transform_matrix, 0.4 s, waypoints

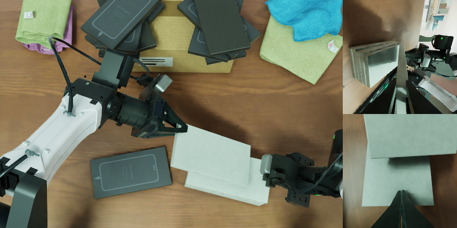R 178 -207 85, 17 59 -79, 97 -24 3, 0. L 269 -5 173, -16 -87 -46, -1 -46 89, 12. Camera 32 11 904, 35 0 -94, 0 -100 0
right matrix: 0.171 0.970 0.172 0.178 0.768 -0.241 0.594 -0.207 0.617 0.031 -0.786 0.085; gripper: 0.000
left matrix: 0.987 -0.008 -0.158 0.269 -0.144 -0.463 -0.875 -0.005 -0.066 0.886 -0.458 0.173; gripper: 0.012

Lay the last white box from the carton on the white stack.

right matrix: 0.188 0.971 0.150 0.172 0.763 -0.241 0.599 -0.205 0.618 0.002 -0.786 0.079
left matrix: 0.972 -0.100 -0.212 0.254 -0.235 -0.396 -0.888 -0.017 0.005 0.913 -0.409 0.169; gripper: 0.000
